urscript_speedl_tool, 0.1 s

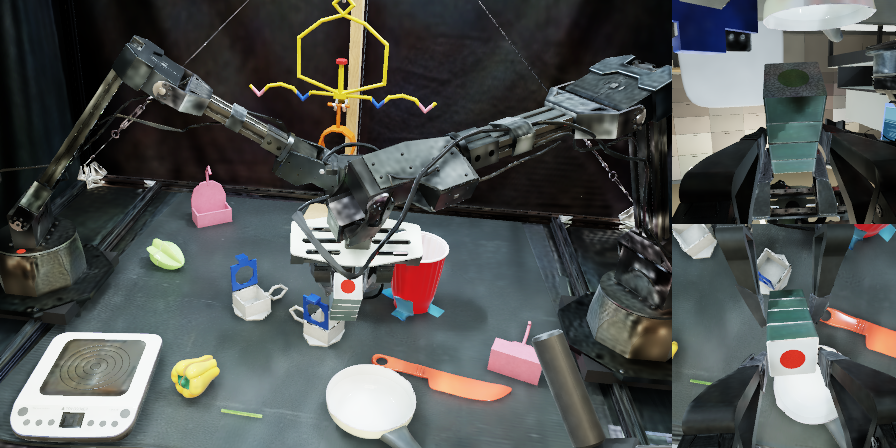R 32 447 668, -4 85 52, 100 2 4, 36. L 29 479 707, 3 35 -94, 100 2 5, 36. Camera 618, 2 47 88, 100 -4 0

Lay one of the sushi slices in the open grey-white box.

speedl(in_tool([-0.015, -0.004, -0.055, 0.06, -0.05, -0.04]), a=5) # right
rq_move(255) # right
speedl(in_tool([0.003, 0.000, 0.000, 0.00, 0.00, 0.00]), a=5) # left
rq_move(255) # left
